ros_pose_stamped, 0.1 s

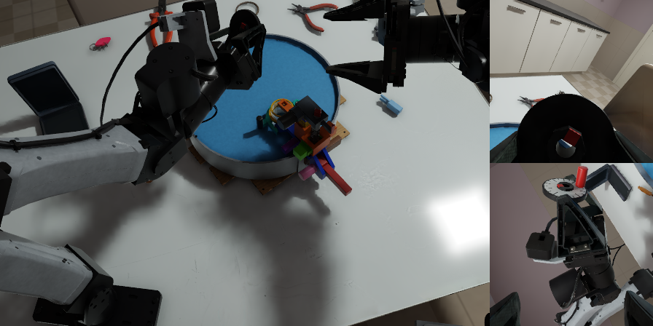R 333 -35 290, 7 98 -19, -48 -13 -87, 70. L 387 101 241, 93 -36 -7, -29 -86 42, 57. Camera -88 -1 737, 46 12 -88, 13 -99 -7
right_pose: {position: {x: 0.3329, y: -0.0346, z: 0.2897}, orientation: {x: -0.742, y: 0.214, z: 0.130, w: 0.622}}
right_gripper: {position: 0.0699}
left_pose: {position: {x: 0.3875, y: 0.1005, z: 0.2409}, orientation: {x: 0.732, y: 0.027, z: 0.626, w: 0.266}}
left_gripper: {position: 0.0570}

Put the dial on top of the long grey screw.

right_pose: {position: {x: 0.3329, y: -0.0346, z: 0.2898}, orientation: {x: -0.742, y: 0.214, z: 0.130, w: 0.622}}
right_gripper: {position: 0.0706}
left_pose: {position: {x: 0.3625, y: 0.0778, z: 0.2571}, orientation: {x: 0.701, y: 0.043, z: 0.626, w: 0.339}}
left_gripper: {position: 0.0454}
